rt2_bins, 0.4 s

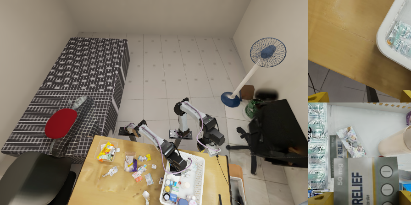R 325 179 217, 26 44 -86, 96 -14 22, 50. L 198 354 265, 40 14 -91, 33 -94 0, 54. Camera 482 18 1269, -54 -3 -84, -6 100 0

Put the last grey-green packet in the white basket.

0 121 135 84 120 151 123 126 128 128 128 128 128 128 106
